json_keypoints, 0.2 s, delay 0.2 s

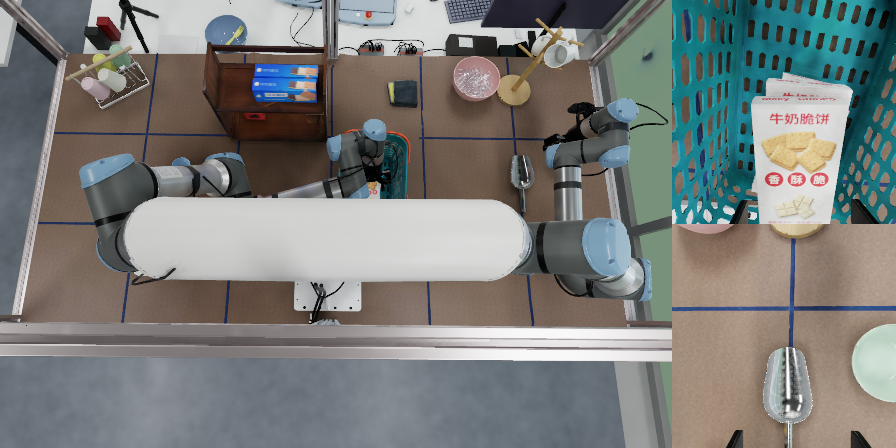R 445 -833 237, 2 13 -99, 0 -99 -13, 87. L 309 -157 148, -38 -3 -93, 9 -100 0, 87. Camera -152 -17 1611, 22 -1 -98, 0 -100 1
{"right": {"points": [441.6, -848.2, 356.3, 444.3, -779.7, 244.1, 444.8, -886.2, 230.4]}, "left": {"points": [354.1, -153.1, 258.9, 313.7, -210.1, 147.5, 304.4, -103.2, 147.9]}}

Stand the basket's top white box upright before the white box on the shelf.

{"left": {"points": [353.7, -153.1, 237.2, 311.6, -209.9, 126.2, 303.7, -102.4, 126.6]}}
